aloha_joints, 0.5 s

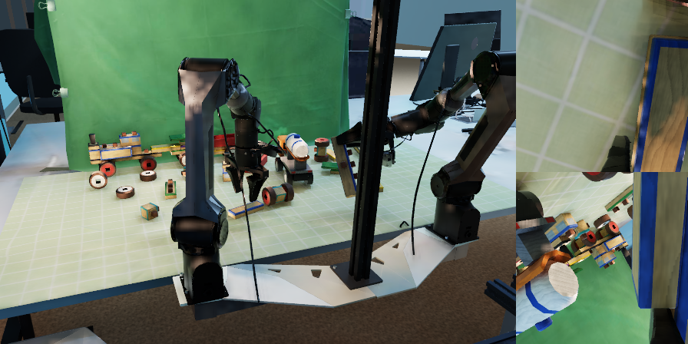R joints -6 64 -20 90 62 86, 222 -127 180, 45 83 -33, -66 56 51, 31. L joints -34 98 -63 0 59 34, 257 124 60, 0 0 -100, -93 -37 0, 57. Camera -689 424 499, 88 -31 -36, -33 -94 0
[-0.599, 1.704, -1.101, 0.003, 1.031, 0.590, 0.57, -0.103, 1.124, -0.353, 1.573, 1.080, 1.497, 0.31]

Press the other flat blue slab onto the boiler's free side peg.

[-0.592, 1.746, -1.042, 0.004, 0.934, 0.629, 0.58, -0.101, 1.129, -0.352, 1.580, 1.112, 1.514, 0.19]
